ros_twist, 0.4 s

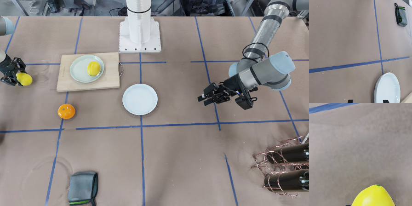R 325 -625 34, 0 0 -100, -98 21 0, 61. L 551 267 169, 8 -67 -73, -9 -74 67, 46. Camera 853 4 825, -42 7 -91, 6 100 5

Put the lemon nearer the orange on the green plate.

right_twist: {linear: {x: -0.038, y: 0.148, z: 0.103}, angular: {x: 0.00, y: 0.00, z: 0.71}}
right_gripper: {position: 0.021}
left_twist: {linear: {x: 0.000, y: 0.000, z: 0.000}, angular: {x: 0.00, y: 0.00, z: 0.00}}
left_gripper: {position: 0.046}
